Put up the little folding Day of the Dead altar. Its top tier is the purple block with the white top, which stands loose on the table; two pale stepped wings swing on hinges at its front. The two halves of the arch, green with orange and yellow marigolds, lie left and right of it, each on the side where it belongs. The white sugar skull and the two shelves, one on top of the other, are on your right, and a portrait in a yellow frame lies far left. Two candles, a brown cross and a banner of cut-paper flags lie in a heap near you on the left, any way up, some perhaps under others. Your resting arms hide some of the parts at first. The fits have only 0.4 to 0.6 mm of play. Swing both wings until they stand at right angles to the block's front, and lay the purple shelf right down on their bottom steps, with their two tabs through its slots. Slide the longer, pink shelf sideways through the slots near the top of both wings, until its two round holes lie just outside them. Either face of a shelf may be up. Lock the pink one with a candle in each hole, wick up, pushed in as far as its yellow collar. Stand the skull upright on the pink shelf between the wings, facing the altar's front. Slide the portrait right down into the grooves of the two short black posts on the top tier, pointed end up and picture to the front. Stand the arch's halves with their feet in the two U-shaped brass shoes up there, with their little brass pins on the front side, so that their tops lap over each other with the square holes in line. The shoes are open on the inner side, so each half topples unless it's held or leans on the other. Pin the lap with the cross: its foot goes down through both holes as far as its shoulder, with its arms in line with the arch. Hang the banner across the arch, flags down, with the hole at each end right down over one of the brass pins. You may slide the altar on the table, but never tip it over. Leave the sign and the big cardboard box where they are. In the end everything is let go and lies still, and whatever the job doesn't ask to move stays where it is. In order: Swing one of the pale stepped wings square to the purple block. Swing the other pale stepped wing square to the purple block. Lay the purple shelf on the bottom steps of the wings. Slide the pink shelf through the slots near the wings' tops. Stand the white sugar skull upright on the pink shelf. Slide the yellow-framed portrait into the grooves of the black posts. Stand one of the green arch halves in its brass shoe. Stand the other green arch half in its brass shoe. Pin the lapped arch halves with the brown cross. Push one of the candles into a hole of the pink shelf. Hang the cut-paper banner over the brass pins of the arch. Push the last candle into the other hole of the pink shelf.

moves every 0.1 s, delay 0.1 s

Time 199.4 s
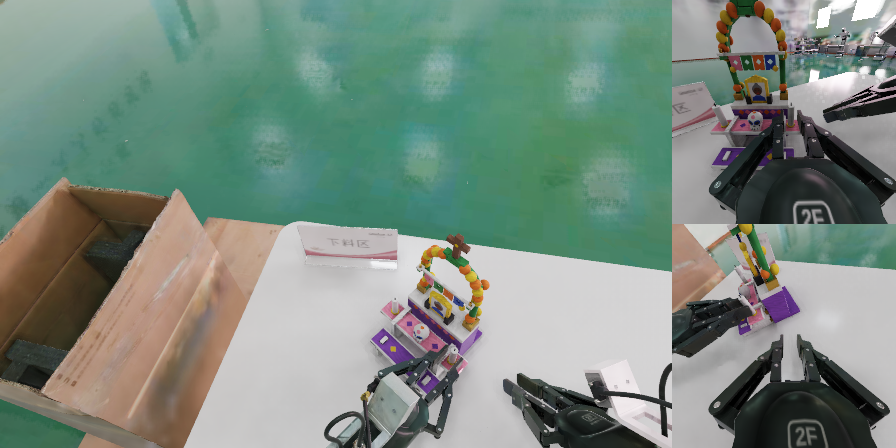C550 R555670298461558571592519534023e604577185 L531663307577522561563495422023e435606209

L497499496
L493499493
L485498482
L479495475
L480494470
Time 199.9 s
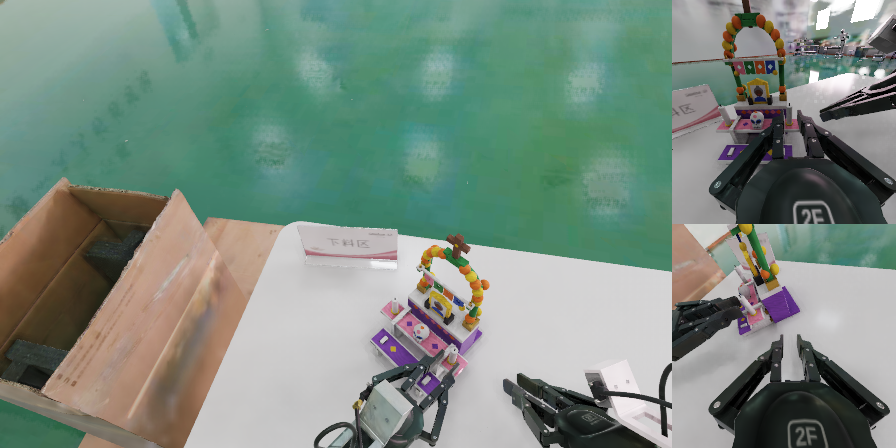C550 R555670298461558571592519534023e604577185 L527659302577521560563495422023e430605204

L482493469
L489493476
L492498484
L496499493
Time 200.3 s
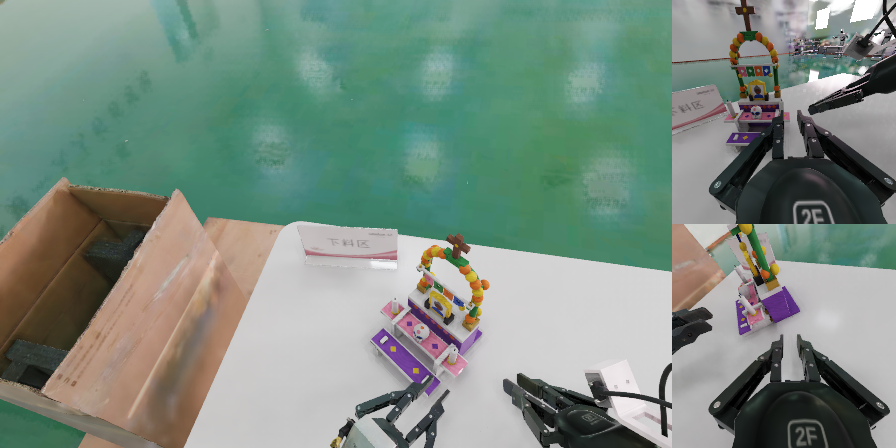C550 R555670298461558571592519534023e604577185 L522656293577521560563495422023e423603195

L498502497e495499502
L499502499e497499504
hold
hold
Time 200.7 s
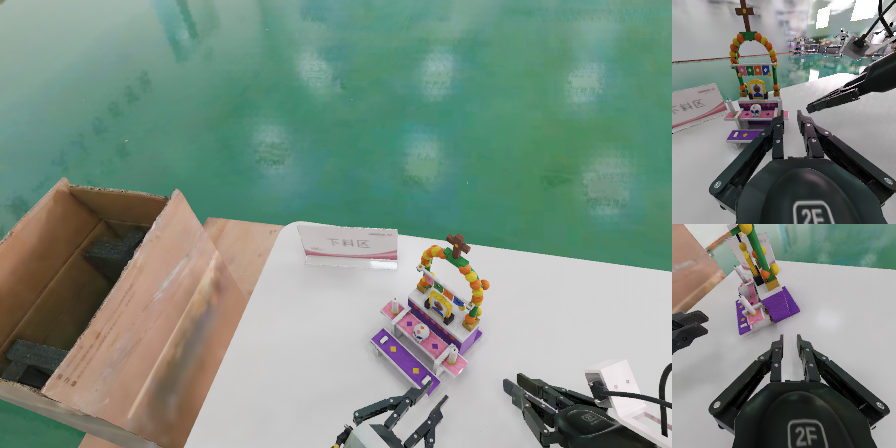C550 R555670298461558571592519534023e604577185 L522656292577522560563495422023e422602195

hold
hold
hold
hold
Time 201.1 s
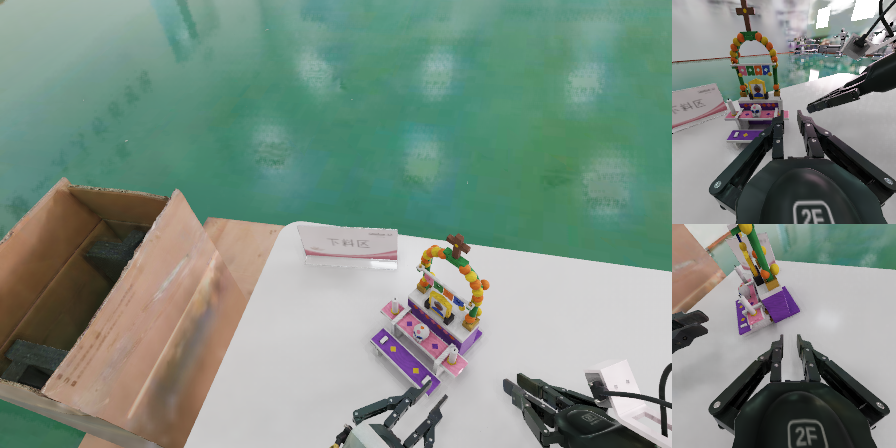C550 R555670298461558571592519534023e604577185 L521656292576522561563495422023e422602195

hold
hold
hold
hold
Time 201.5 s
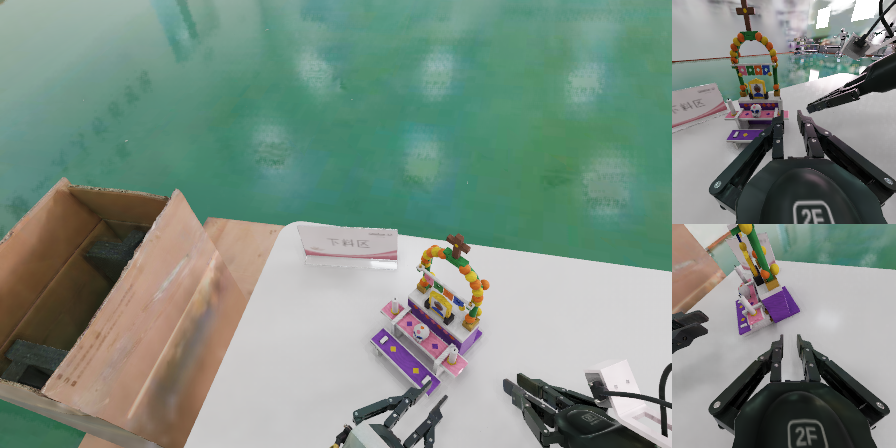C550 R555670298461558571592519534023e604577185 L521656292577522561563495422023e422602195

hold
hold
hold
hold
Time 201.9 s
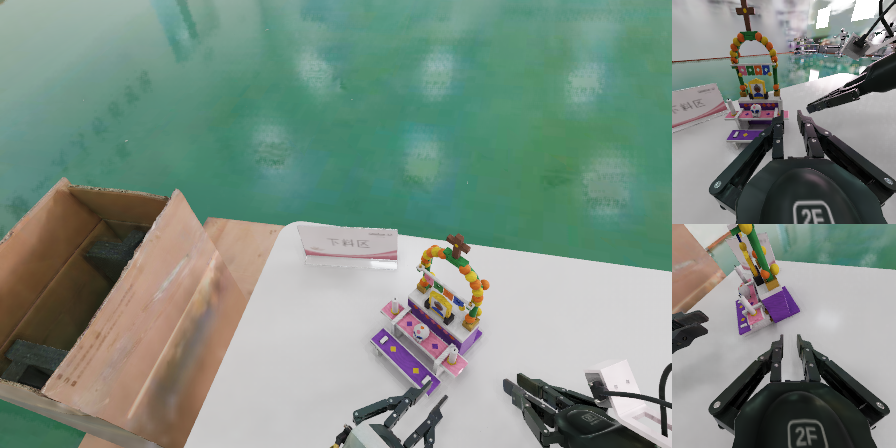C550 R555670298461558571592519534023e604577185 L521656292577522561563495422023e422602195

hold
hold
hold
hold
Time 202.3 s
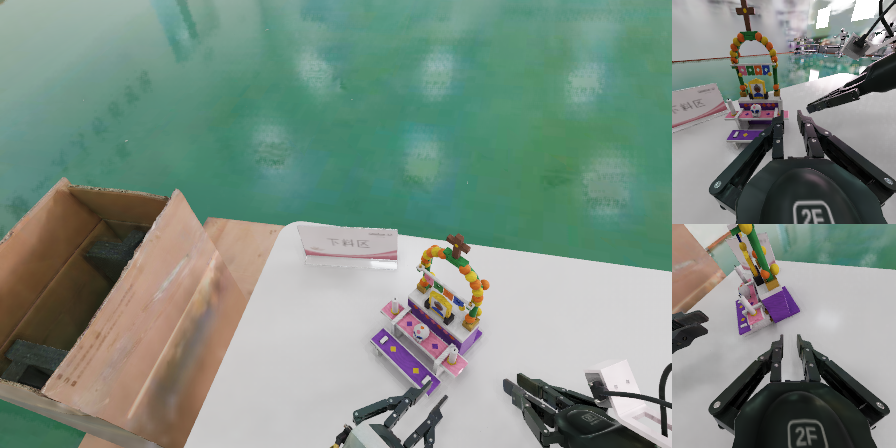C550 R555670298461558571592519534023e604577185 L521656292577522561563495422023e422602195

done
